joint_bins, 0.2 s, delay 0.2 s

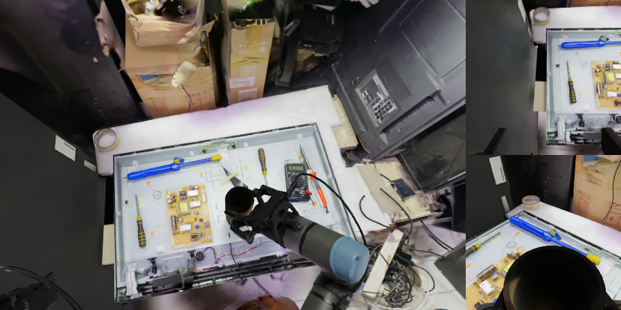R joints -45 -102 -137 28 89 1, 502 0 196, 64 59 -50, 68 -74 0, 73. L joints -45 -54 -109 -86 73 41, 372 370 416, 46 1 -89, 1 -100 0, 87. Camera 307 44 921, 41 -7 -91, -18 -98 0

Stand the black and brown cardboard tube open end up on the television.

128 127 128 129 128 128 96 128 128 128 128 128 128 254
